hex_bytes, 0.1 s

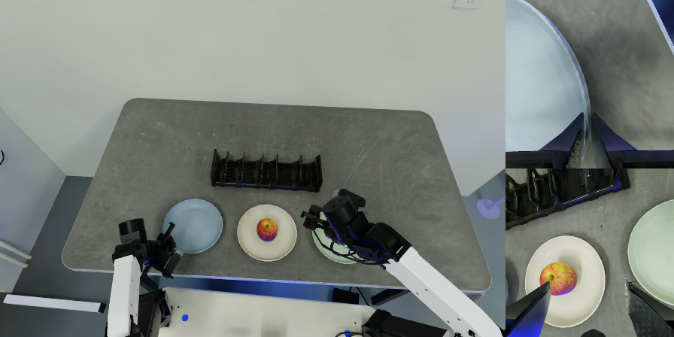R 189 735 319, -19 80 56, 90 38 -23, 59. L -239 910 302, 27 88 39, -49 48 -73, 6. Camera 959, 1 84 55, 100 -1 0

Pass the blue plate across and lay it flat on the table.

80080080080080080050280381A8267FB805800FFF
